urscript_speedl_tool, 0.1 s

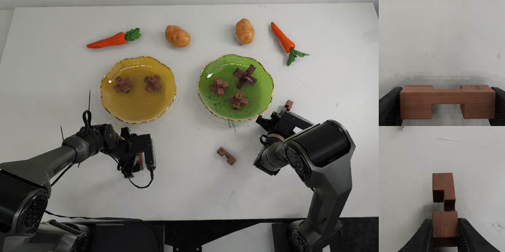R 299 820 355, 42 47 78, 87 3 -49, 18. L -156 829 223, 25 97 4, 15 0 -99, 61. Camera 850, 0 93 37, 100 0 0

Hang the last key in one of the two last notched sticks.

speedl(in_tool([0.094, -0.204, -0.165, 0.88, -0.20, -0.46]), a=5) # right
rq_move(247) # right
speedl(in_tool([0.037, -0.051, -0.127, 0.81, -0.34, 0.57]), a=5) # left
rq_move(129) # left
